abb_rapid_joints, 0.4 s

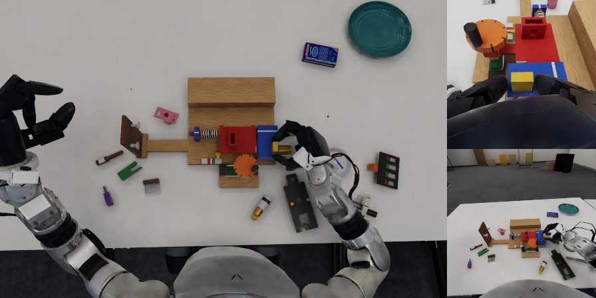R joints -18 -48 33 -18 15 52 1, 324 -99 77, 1 81 -59, 100 -1 0, 30, tips -20 61 119, -20 106 119, -53 46 56. L joints -19 50 30 -3 -11 10 -17, 318 262 388, 59 -79 -15, 47 19 86, 22, tips 7 68 123, 12 106 121, 51 52 62. Camera 147 23 832, 22 1 -98, 3 -100 0
T_ROB_R: MoveAbsJ [-18.2,-48.1,32.7,-18.2,15.1,51.6,0.6], vmax, fine, tool0;
T_ROB_R: g_MoveTo 29.7;
T_ROB_R: Set_thumb [-19.9,61.0,119.5];
T_ROB_R: Set_index [-20.3,105.5,119.1];
T_ROB_R: Set_middle [-52.6,46.4,55.8];
T_ROB_L: MoveAbsJ [-18.9,50.3,29.5,-3.2,-11.0,9.5,-16.6], vmax, fine, tool0;
T_ROB_L: g_MoveTo 22.2;
T_ROB_L: Set_thumb [7.1,68.4,123.1];
T_ROB_L: Set_index [12.4,105.7,121.3];
T_ROB_L: Set_middle [50.8,52.1,61.7];

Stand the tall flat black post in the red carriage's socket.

T_ROB_R: MoveAbsJ [-19.0,-49.5,31.7,-19.4,15.9,53.0,1.6], vmax, fine, tool0;
T_ROB_R: g_MoveTo 38.1;
T_ROB_R: Set_thumb [-20.0,60.8,119.5];
T_ROB_R: Set_index [-20.3,105.3,119.1];
T_ROB_L: g_MoveTo 27.9;
T_ROB_L: Set_thumb [7.0,68.5,123.1];
T_ROB_L: Set_index [12.2,104.9,121.0];
